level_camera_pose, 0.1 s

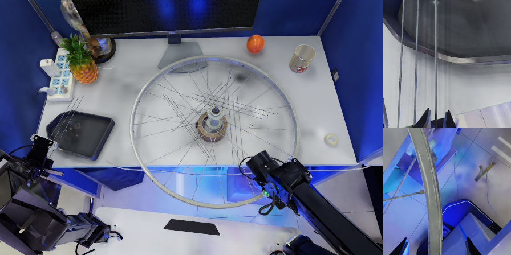R 236 794 149, 26 95 17, 59 -2 -81, 43. L -524 837 259, -9 83 56, 91 29 -28, 11. Camera 886, -2 91 41, 100 2 0
R559699287526595517559498419043 L369709315491583556591529472011

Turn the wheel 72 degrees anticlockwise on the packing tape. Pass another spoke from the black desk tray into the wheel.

R559701287526595517559498419044 L369711316490583555592529473011
